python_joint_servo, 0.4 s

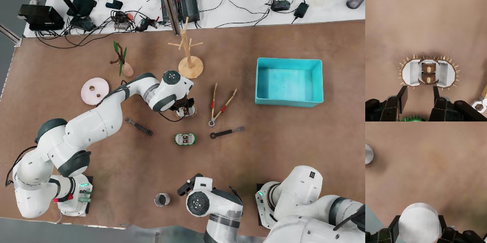R joints 64 -33 32 -163 23 131 36, -25 -194 167, 0 0 -100, 65 -76 -1, 60. L joints -64 45 12 -77 -11 119 -61, 425 -66 106, -2 1 -100, 21 -98 -1, 42. Camera 31 -244 1247, 27 15 -95, 4 -99 -14
right.servo_j([1.117, -0.576, 0.551, -2.846, 0.403, 2.295, 0.628])
right.gripper.move(0.060)
left.servo_j([-1.123, 0.785, 0.215, -1.344, -0.184, 2.071, -1.057])
left.gripper.move(0.042)

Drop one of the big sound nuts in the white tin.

right.servo_j([1.117, -0.575, 0.551, -2.846, 0.403, 2.295, 0.628])
right.gripper.move(0.020)
left.servo_j([-1.130, 0.835, 0.215, -1.306, -0.173, 2.099, -1.052])
